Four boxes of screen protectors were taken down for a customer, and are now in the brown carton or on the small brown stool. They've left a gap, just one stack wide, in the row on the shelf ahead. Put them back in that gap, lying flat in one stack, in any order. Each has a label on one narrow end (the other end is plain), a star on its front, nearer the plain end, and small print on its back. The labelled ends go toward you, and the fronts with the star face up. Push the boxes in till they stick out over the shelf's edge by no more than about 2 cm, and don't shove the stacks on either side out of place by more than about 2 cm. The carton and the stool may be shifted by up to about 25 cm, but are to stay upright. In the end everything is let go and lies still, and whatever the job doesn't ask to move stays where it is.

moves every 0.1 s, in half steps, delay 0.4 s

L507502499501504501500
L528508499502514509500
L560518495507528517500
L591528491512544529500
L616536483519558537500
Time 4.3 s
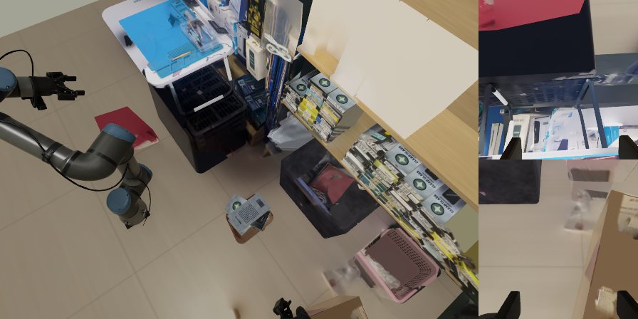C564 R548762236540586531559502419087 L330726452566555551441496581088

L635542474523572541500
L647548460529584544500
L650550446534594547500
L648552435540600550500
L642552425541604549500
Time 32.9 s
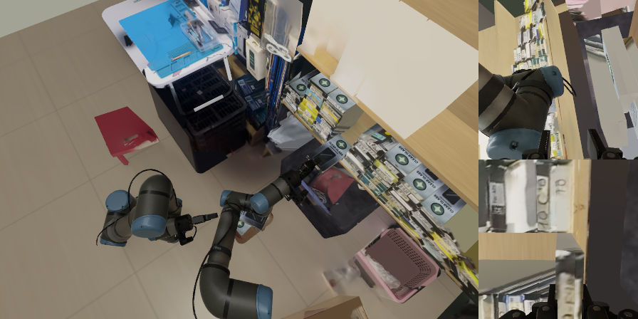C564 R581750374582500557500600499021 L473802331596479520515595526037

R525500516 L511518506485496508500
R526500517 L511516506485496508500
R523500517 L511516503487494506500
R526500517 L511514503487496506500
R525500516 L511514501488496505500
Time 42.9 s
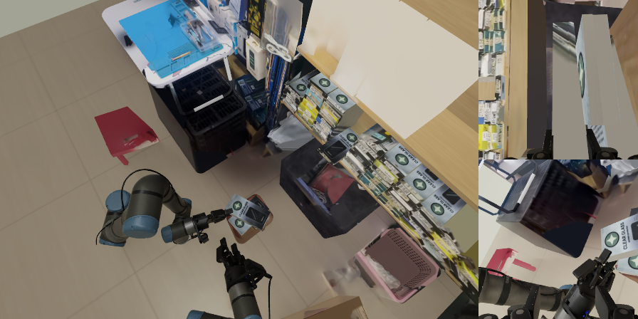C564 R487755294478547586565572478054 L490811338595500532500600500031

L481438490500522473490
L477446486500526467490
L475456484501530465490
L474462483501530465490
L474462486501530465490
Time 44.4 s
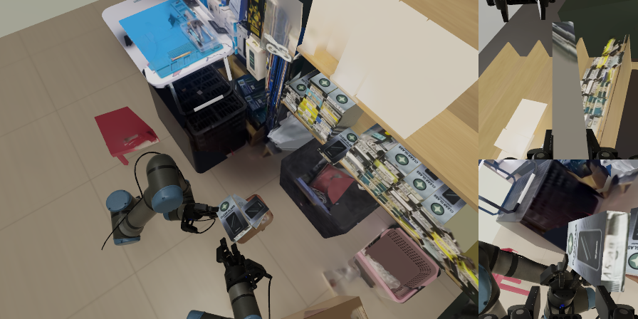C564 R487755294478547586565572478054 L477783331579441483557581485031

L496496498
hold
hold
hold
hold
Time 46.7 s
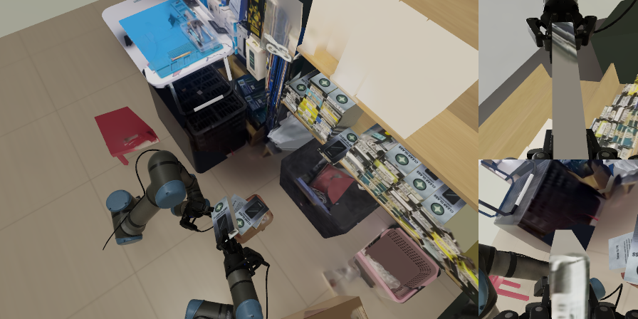C564 R486759304477546586565573478031 L473778329568431475565572478031

R503492489
R507488483
R505486482
R504486483
R504488486
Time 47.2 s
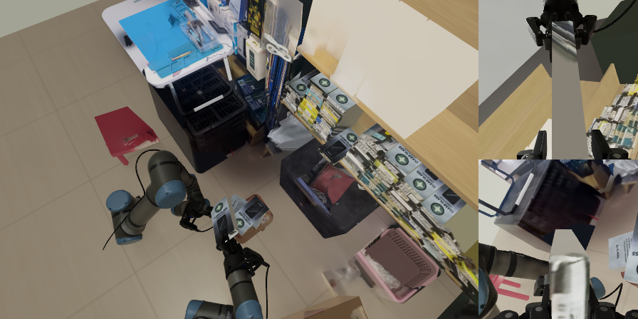C564 R486759303478546586565573477030 L473778329568431475565572478045

R504488486
R505490488
R502490487
R503490489
R502492490
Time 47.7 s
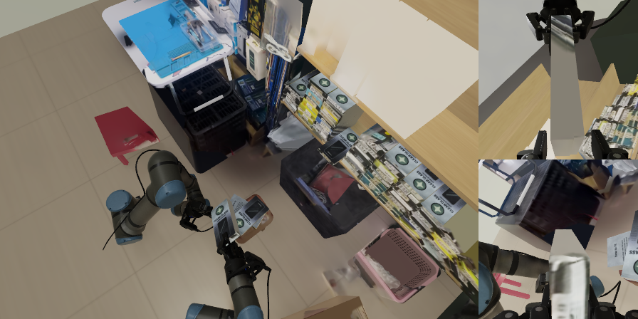C564 R487757300478546586565573478030 L473778329568431475565572478045

R503492492
R502492493
R503492495
R502492496
R502494496
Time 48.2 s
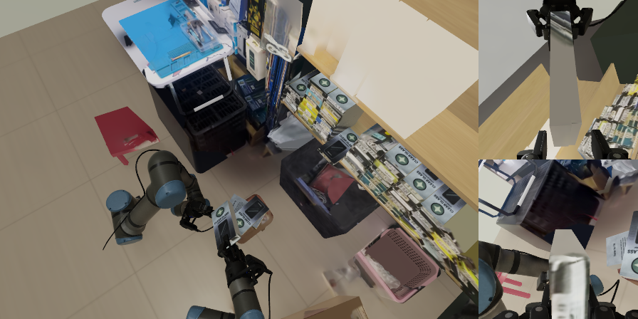C564 R488755297478546586565573478030 L473778329568431475565572478045

R500494494
R500496494
R502494496
R502494496
R503494495
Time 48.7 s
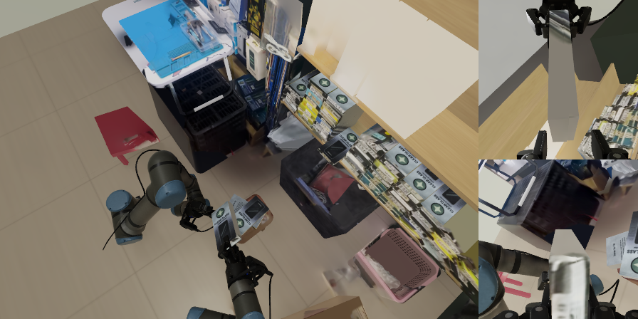C564 R488754296478546586565573478030 L473778329568431475565572478045

R500496494
R502494496
R502494496
R502494496
R502496496
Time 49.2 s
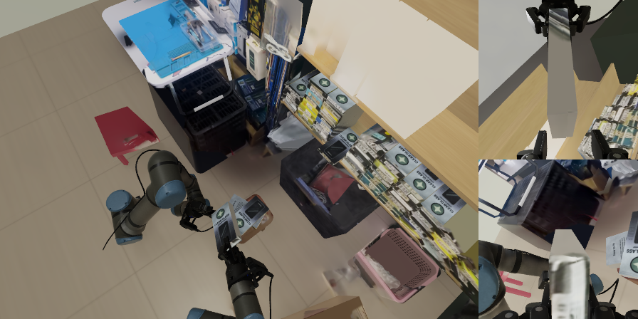C564 R488753295478546586565573478030 L473778329568431475565572478045

R500496497
hold
hold
hold
R508494509500504500490
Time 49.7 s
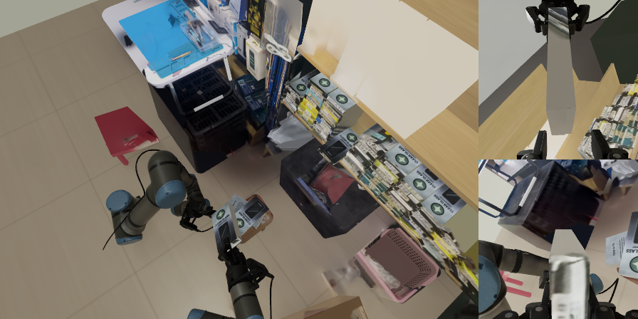C564 R489752294478546586565573478030 L473778329568431475565572478045

R532486533503512500490
R567472572505528503490
R603460609511542506490
R631448635516554512490
R651444649525562516490
R668446653530568522490
R676454646537570523490
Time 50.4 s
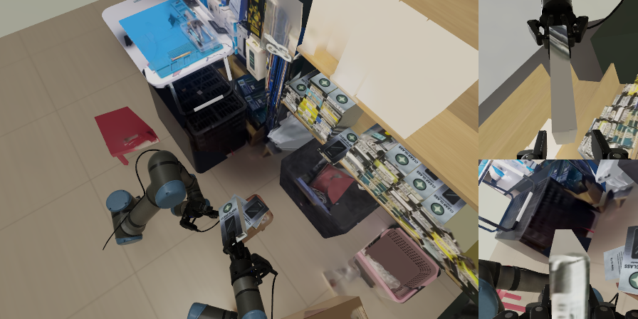C564 R496749302487544589562574473030 L473778329568431475565572478045

R673466635544570528490
R666480614548566530490
R649498592549560531490
R626512570547552528490
R604522547543544524490
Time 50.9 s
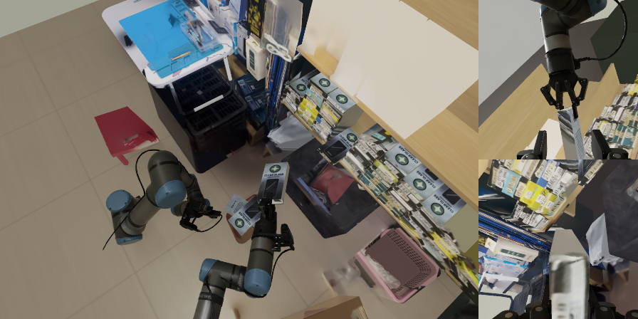C564 R532736335528525593534588466030 L473778329568431475565572478045

R575524530534532518490
R544520517522518510490
R519512507510508505490
R505504503
hold
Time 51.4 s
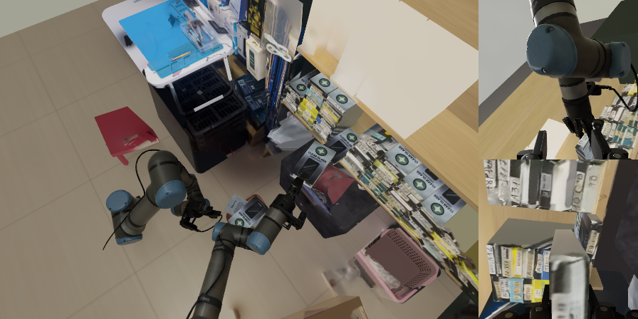C564 R563737352564502577502600496030 L473778329568431475565572478045

hold
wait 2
R504506502 L501506499503496503486
R507510505 L501510499504494507486
R511512506 L503520497505488514486
R511510506503498500490 L503522495506488516500
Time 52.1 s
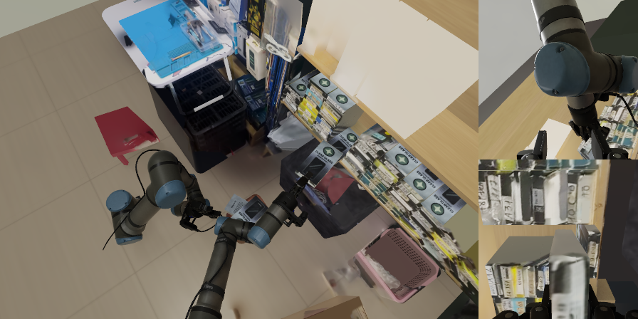C564 R566738353567500574500600500030 L473778329568431475565572478045

R514506509 L503524495507484517500
R516504512501500499490 L503524495506486516500
R516500512500504500490 L503526495505484517500
R515502511500506500490 L503524495506486516500
R511500509500508500490 L503526495506486519500
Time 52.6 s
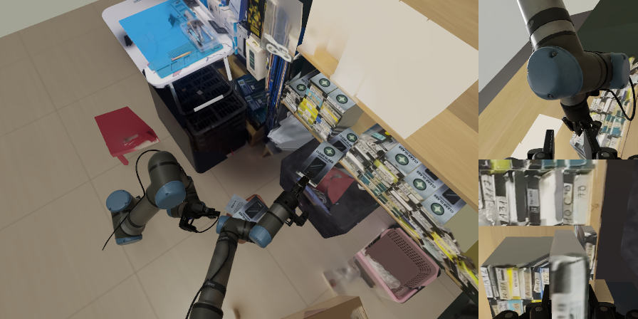C564 R567740354567500575500600500030 L474782328575438477560578485030

R505502509500510500490 L502526496506486516500
R501500513500514500490 L503524495505486517500
R496500517500516500490 L504524496505484514500
R496500522500516500490 L506524495503484516500
R494502524499514499490 L503524495503484516500
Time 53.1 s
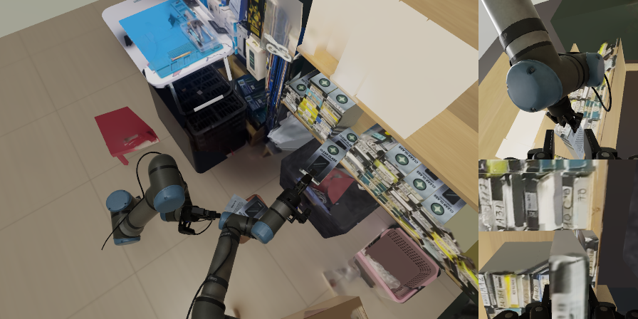C564 R571740357569499572500600501030 L475788328585449484550586495030

R500504527499512499490 L505524493502486517500
R503504527500512500490 L505522493502486514500
R511504528500510500490 L506522492501486513500
R514504528500508500490 L506522495501484513500
R518506527 L507524493499484514500
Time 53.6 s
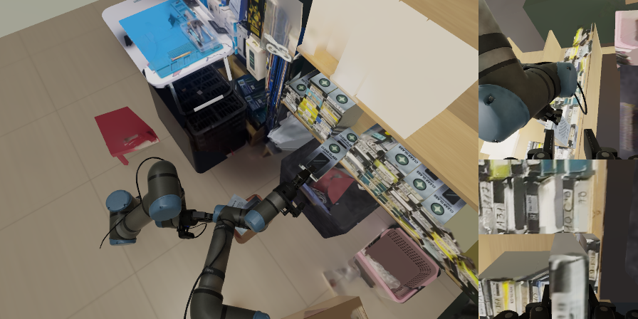C564 R570740361578499563501600501030 L476794327593463495538593504030

R521506524 L507520493499484511500
R526508520 L509520492498486510500
R524506518 L507520493498486510500
R526508517 L509522492497484511500
R526506517 L509522492497484511500
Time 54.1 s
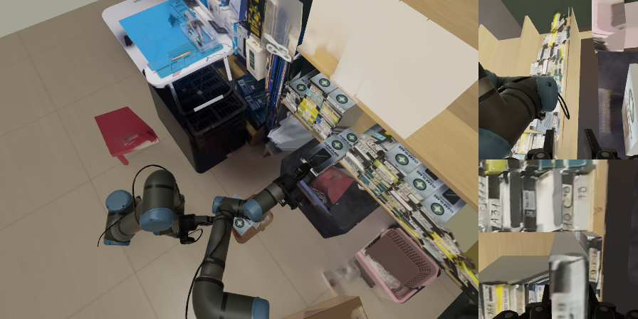C564 R573741367581499559501600501030 L477799326596472505528596508030

R527508519 L509520492495484510500
R526508517 L510518494495486510500
R526508517 L510518491494484508500
R526508517 L512518492494484508500
R526506517 L510520491493484507500
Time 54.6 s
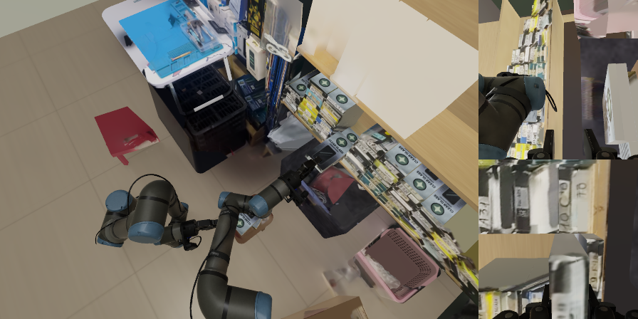C564 R579742371581499559501600501030 L479804324596481519518598508030

R526508517 L510522494492484509500
R526506517 L510522491494484508500
R526504517 L510520494494484508500
R526502517 L512518492494486508500
R526502517 L510520494494486508500
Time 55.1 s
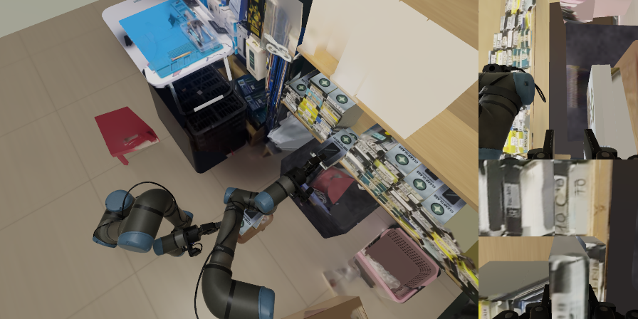C564 R585744375581499559501600501030 L482809323594488531511599505030

R526502517 L510520494495488507500
R526502517 L510518496497490505500
R526502517 L510518499497494505500
R527502519 L508518500498494504500
R520502514 L507518502
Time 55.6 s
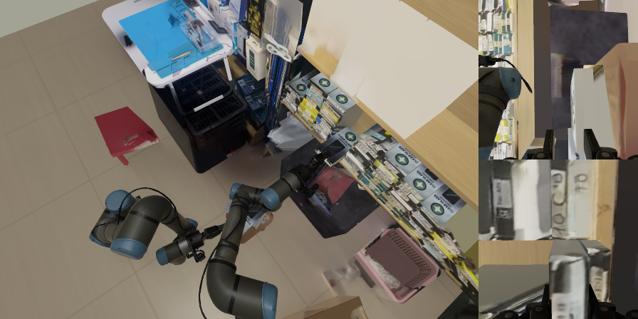C564 R589744379581499559501600501030 L484813321591496542504600502030

R515502511 L507518502500496503500
R505504503499500501519 L506510500
R503504500500500500519 L504504502
R499508499500500500519
R497506497500500500515
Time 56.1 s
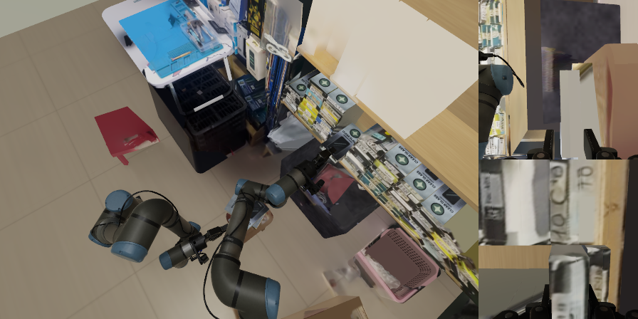C564 R595744382581499559501600501030 L486817322589499546501600500030

R493510495
R491506492
R485498489
R481496488
R478496487
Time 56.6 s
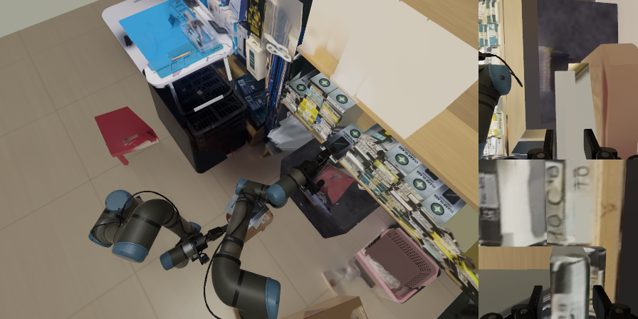C564 R595745382581499558501600500049 L486818322588500547500600500030

R478496485
R480496486
R480496486
R480490483495500494500
R481486479488500489500
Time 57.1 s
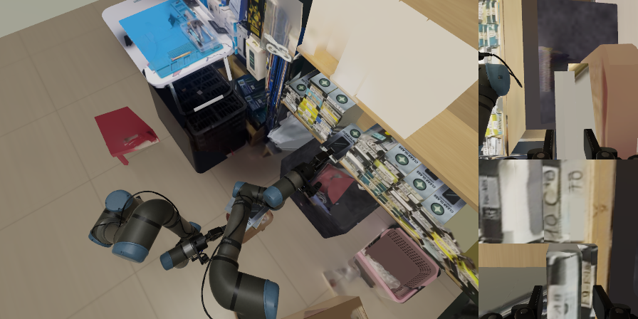C564 R592746380581500558500600500049 L486818322588500547500600500030

R485484484485500489500
R487486485486500491500
R488486487486500491500
R487486485485500489500
R488486487488500489500
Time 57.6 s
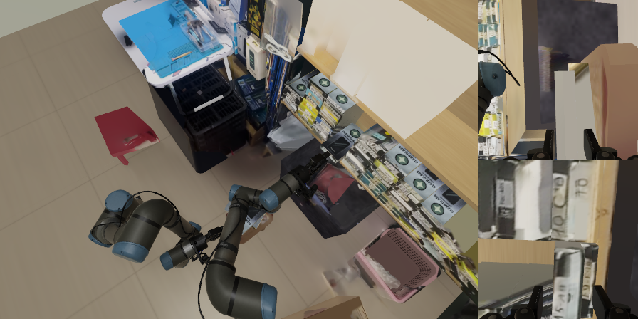C564 R588745376581499558504600496049 L486818322588500547500600500030

R491492490491500492500
R492492491492500494500
R492490491492500494500
R489490491492500494500
R491492490492500494500
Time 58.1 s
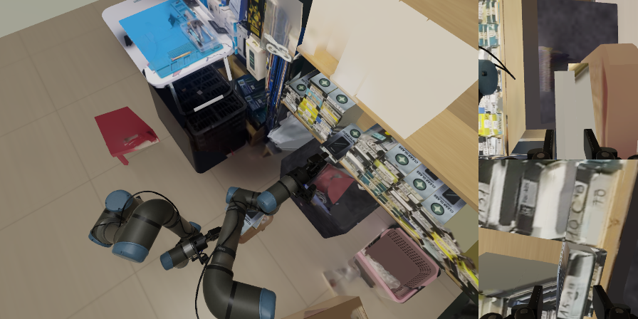C564 R585742373581499558512598485049 L486818322588500547500600500030

R492492491493500495500
R493492493493500495500
R492492494493500495500
R495494494493500495500
R495496494495500497500
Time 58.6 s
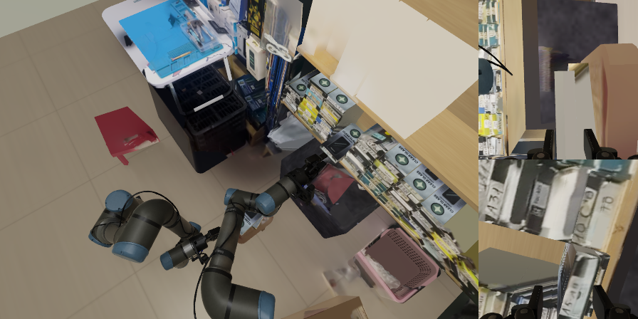C564 R584741372581499558516597479049 L486818322588500547500600500030

R496496496497500497500
R495494494497498497500
R496494496496498496500
R496496496
R498496494496500498500
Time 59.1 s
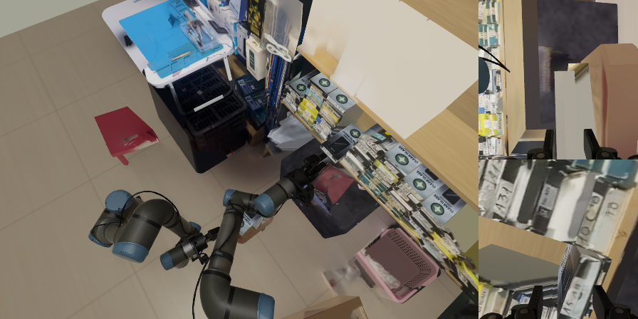C564 R583739370581500558519595475049 L486818322588500547500600500030

R496496493496500498500
R496494496
R496496496496500496500
R495494497
R495494494496500496500
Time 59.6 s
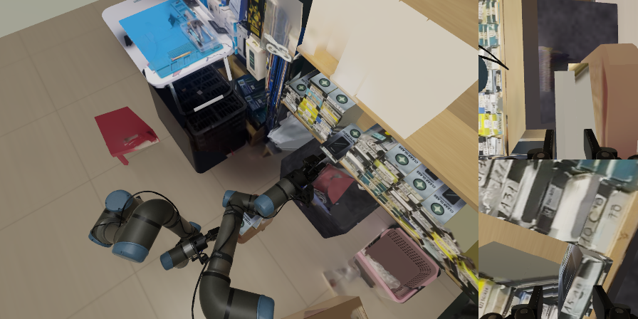C564 R582739370581500559521594472049 L486818322588500547500600500030

R496494496
R496498496
R496498498
hold
hold
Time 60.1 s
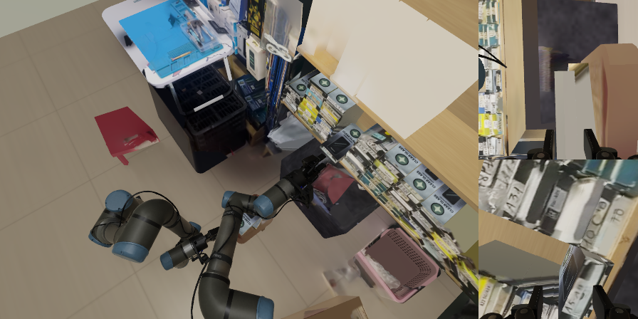C564 R582738369581499559523592470049 L486818322588500547500600500030

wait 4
R497496500497500500500
R492490500493496498500
R480480499487488498500
R466470498482480500500
R454464490476474500500
R440462481472470501500
R427466469467464500500
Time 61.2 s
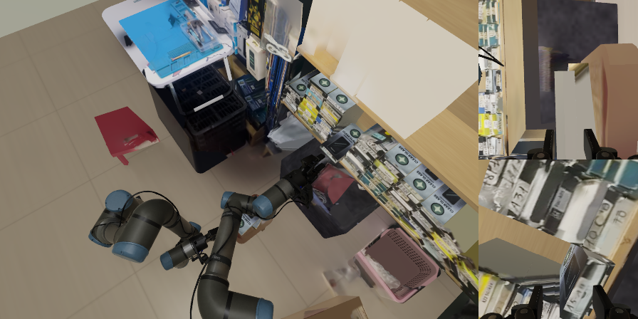C564 R580737369580500560524591468049 L486818322588500547500600500030

R412470455464460502500
R397480439463456504500
R383492420463454506500
R371504400463450509500
R360514381464448513500
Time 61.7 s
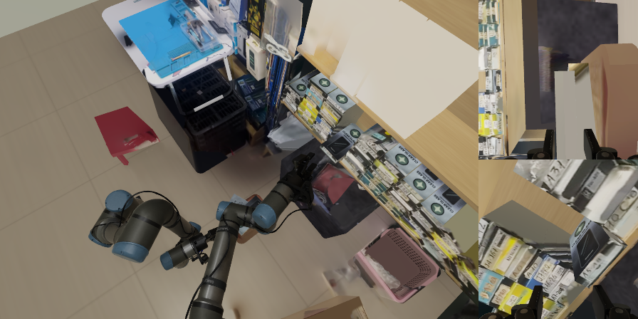C564 R567729365564515575533584456049 L486818322588500547500600500030

R351524362465448515500
R343532345468448518500
R340540332469450519500
R342542325472450522500
R345544322473454524500
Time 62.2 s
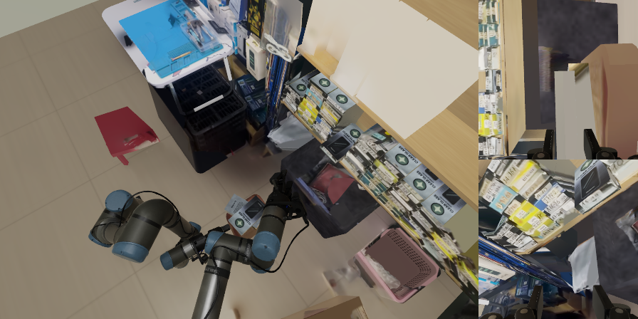C564 R538729345531541586546572449049 L486818322588500547500600500030

R352542324477456526500
R361540332480462526500
R374538344483466526500
R391532359486470523500
R405526378490476522500
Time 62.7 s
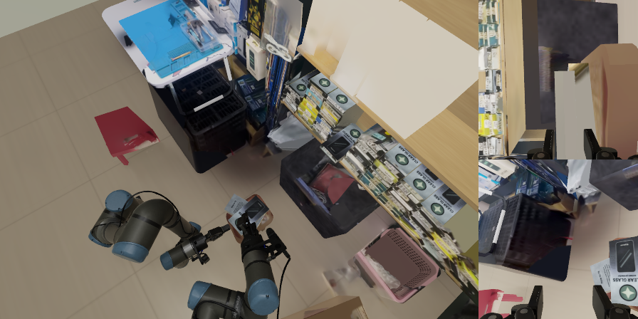C564 R499739302486563576555569453049 L486818322588500547500600500030

R426520402492480518500
R446516427494486514500
R468510458495492510500
R487504482
R497502497
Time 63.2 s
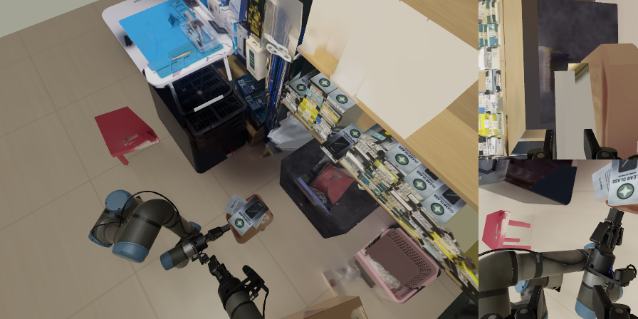C564 R475745272458565563552574458049 L486818322588500547500600500030

hold
hold
hold
L510498505
L521496511
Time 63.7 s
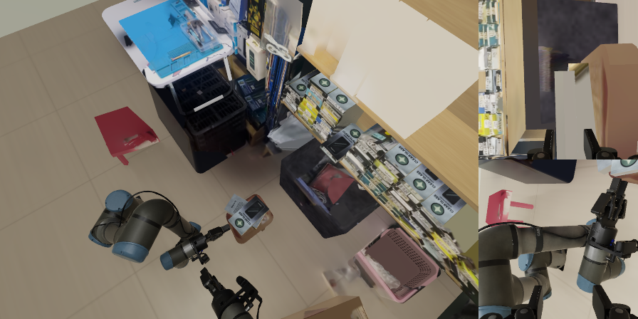C564 R471747266453564560550576458049 L486818322588500547500600500030

L529496514
L529498514
L528498513
L526500514
L522500513
L519500510
L510500505
L504500502
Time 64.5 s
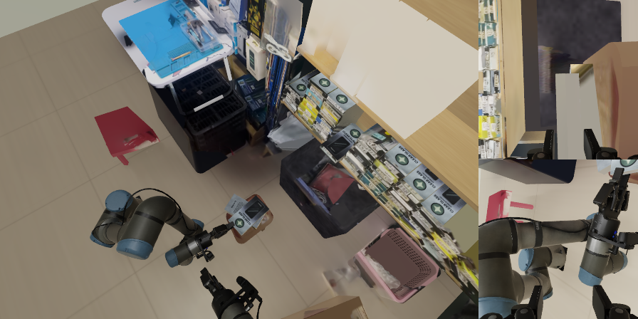C564 R471747266453564560550576458049 L493817325588500547500600500030

L500502500500500500470
L500500500500500500470
L500500500500500500471
L500498500500500500478
L500480500500500500478
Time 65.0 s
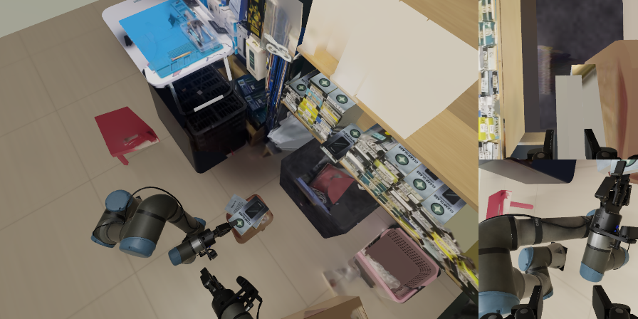C564 R471747266453564560550576458049 L495817326588500547500600500030

L500460500500500500478
L492440494499508496490
L484436488500516492490
L473444479502530485490
L469452474502536482490
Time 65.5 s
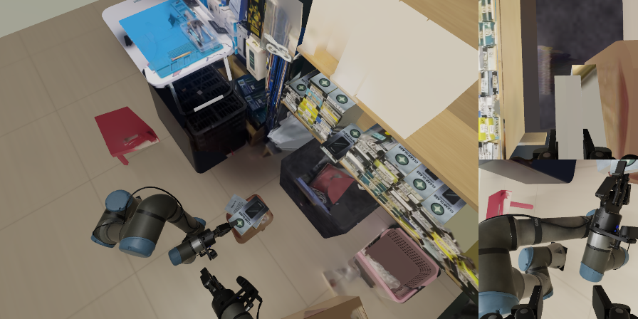C564 R471747266453564560550576458049 L495816326588500547500600500023

L465462470503540479490
L464464468501540477490
L462466469501540477490
L462470469503540479490
L463468471503540479490
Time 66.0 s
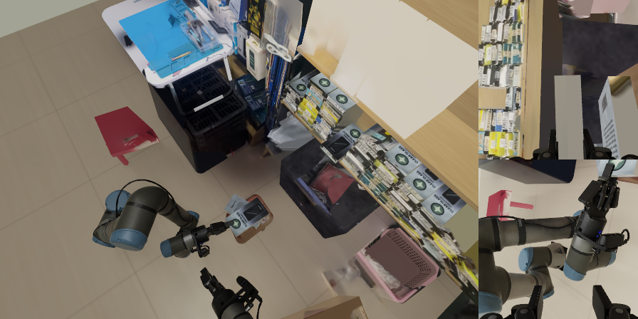C564 R471747266453564560550576458049 L490804322595491530509600500023

L462468469503540479490
L461468471501542480490
L462470469501542480490
L462470472503540479490
L462470469503540479490
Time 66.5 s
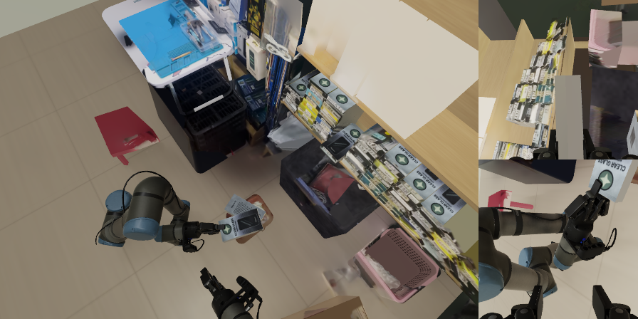C564 R471747266453564560550576458049 L481796315596473496527596496023

L461468471503540479490
L462468469503542479490
L461466471503540479490
L459468469503540479490
L458468471503540479490
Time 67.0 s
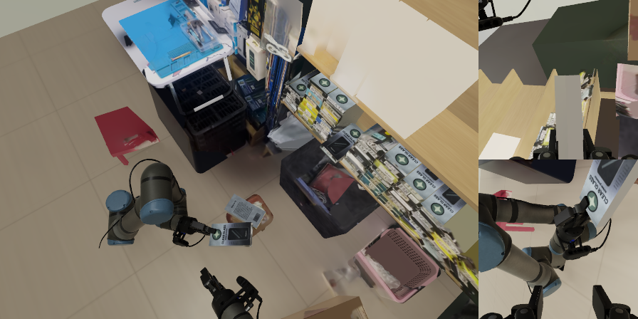C564 R471747266453564560550576458049 L473789309586460469538592488022

L459468472503540479490
L459466472503540479490
L461466471503540479490
L461468471503540479490
L462472472503538479490
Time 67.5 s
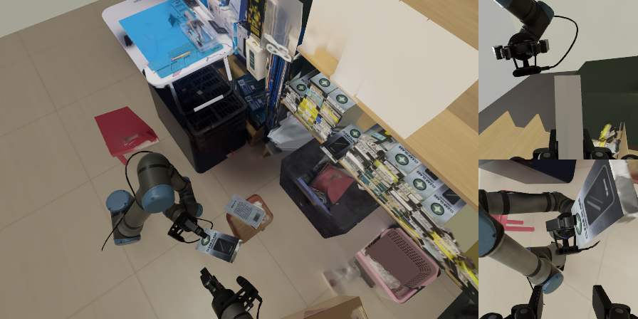C564 R471747266453564560550576458049 L463782301562447441547584474022

L469478480501530483490
L476482482502524487490
L485490489500512494490
L492494494500506497490
L497500497
